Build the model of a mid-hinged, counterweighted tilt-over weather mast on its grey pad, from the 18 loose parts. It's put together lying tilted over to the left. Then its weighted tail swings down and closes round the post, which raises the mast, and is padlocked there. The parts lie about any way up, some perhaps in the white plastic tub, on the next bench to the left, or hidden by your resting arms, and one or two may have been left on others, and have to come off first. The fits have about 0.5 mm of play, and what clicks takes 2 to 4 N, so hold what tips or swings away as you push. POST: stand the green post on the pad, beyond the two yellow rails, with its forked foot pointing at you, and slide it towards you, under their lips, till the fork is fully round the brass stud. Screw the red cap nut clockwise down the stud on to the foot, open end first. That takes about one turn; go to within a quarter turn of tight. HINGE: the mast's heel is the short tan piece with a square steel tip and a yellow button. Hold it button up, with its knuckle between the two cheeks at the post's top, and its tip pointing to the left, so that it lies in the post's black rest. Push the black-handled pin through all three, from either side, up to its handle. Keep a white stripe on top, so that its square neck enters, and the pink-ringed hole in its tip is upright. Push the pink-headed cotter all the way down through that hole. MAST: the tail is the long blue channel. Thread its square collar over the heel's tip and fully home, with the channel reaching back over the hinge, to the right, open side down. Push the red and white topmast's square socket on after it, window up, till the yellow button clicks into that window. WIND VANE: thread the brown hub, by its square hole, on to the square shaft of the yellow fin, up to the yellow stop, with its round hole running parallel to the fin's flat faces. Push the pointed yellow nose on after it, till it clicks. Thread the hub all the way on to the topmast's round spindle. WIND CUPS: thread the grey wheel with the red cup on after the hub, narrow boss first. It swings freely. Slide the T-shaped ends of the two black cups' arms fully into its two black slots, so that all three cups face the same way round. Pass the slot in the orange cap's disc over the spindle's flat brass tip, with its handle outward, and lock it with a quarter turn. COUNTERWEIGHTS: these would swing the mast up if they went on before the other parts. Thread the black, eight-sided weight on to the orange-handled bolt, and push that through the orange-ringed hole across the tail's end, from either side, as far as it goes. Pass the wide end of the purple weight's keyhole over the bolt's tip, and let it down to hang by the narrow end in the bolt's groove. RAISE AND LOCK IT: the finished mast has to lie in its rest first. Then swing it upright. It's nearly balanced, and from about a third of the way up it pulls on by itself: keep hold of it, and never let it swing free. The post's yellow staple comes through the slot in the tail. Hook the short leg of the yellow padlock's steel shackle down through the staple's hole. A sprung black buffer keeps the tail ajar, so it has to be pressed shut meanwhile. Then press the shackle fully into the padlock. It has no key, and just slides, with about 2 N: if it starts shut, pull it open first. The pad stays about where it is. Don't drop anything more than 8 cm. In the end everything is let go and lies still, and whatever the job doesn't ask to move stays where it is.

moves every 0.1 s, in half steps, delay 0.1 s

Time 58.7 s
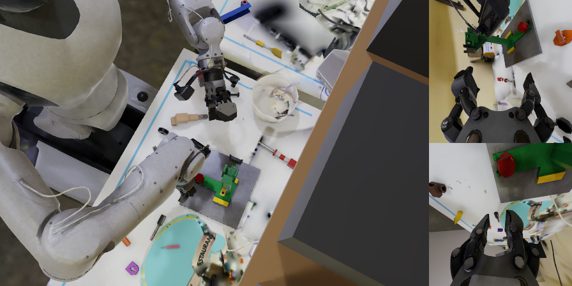C573 R475781298490598484583499444032e438677257 L505764345514542410461586534100e455720467

R458508447485482510500
R461508455487486509500
R463516463490490507500e504484503
R459526467490490507500e504488504
R471516479494494505500 L492488488510504502460
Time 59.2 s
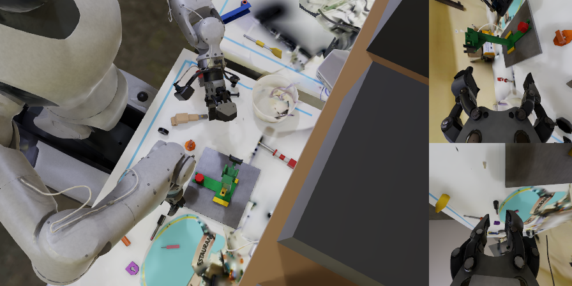C573 R466784287486595472589500454032e437675256 L505764345514542410461586534100e455720466

R490504494 L482476478520508503460
L477458467521512503460
Re509484509 L475458468527514504473
Re512482510 L478462473527514504485
R503498496 L481468480527514504495
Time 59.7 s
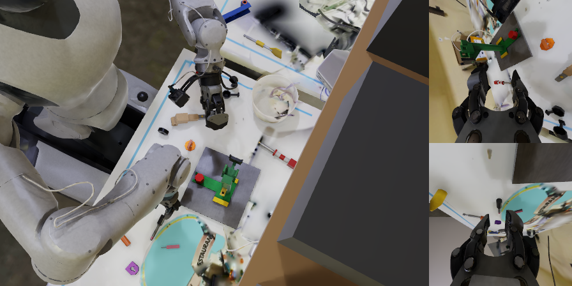C573 R463785286485594471589501455032e438673257 L500760341504562422461573556045e464721462

L482480491530514505500e617446483
L486486498529516503500e644404492
L491502518535518503500
L496508522535516503500
Re509488509 L497514526535514503500
